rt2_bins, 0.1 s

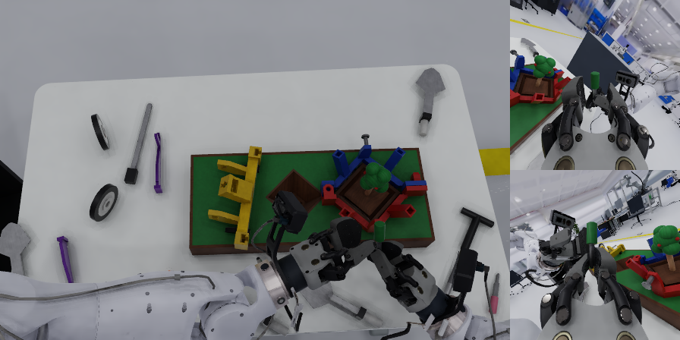R 332 -141 203, 68 65 34, 72 -49 -50, 8. L 346 -110 242, 39 -92 9, -75 -26 61, 37. Camera 139 72 1019, 39 -2 -92, -6 -100 0

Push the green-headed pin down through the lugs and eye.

0 131 128 130 124 121 131 255 129 131 139 126 141 130 167
